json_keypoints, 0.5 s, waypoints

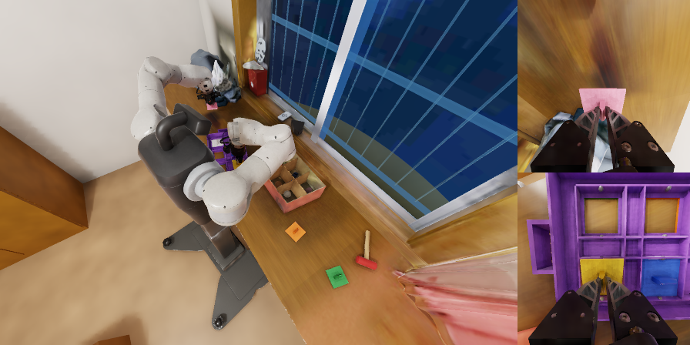R 307 135 34, -8 5 -100, 54 84 0, 7. L 473 591 122, 20 32 -93, -85 53 0, 7. Camera -110 -435 913, 41 40 -82, 70 -71 0
{"right": {"points": [316.1, 129.6, 153.9, 299.1, 124.0, 34.4, 313.9, 146.9, 34.4]}, "left": {"points": [448.7, 552.8, 233.6, 460.9, 598.4, 122.4, 484.2, 584.0, 122.5]}}

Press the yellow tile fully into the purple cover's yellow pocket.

{"right": {"points": [304.7, 135.2, 142.9, 299.7, 126.8, 22.9, 310.4, 143.7, 22.9]}, "left": {"points": [448.9, 552.0, 233.4, 463.9, 595.9, 122.3, 480.9, 585.4, 122.3]}}
